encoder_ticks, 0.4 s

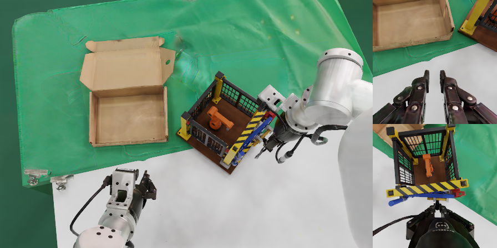R joints 86 23 -163 86 -121 86 -68, 357 -92 105, 2 4 -100, 58 -81 -2, 15. L joints 63 -99 60 -123 -162 -32 -9, 317 284 124, 55 -14 -82, -25 -97 0, 17. Camera 148 184 988, 33 -5 -94, -15 -99 0
3029,2310,195,3028,669,3030,1277,15,2768,920,2726,652,207,1683,1948,17

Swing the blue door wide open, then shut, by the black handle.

3043,2293,191,2991,681,3023,1211,0,2768,920,2726,652,207,1683,1948,17
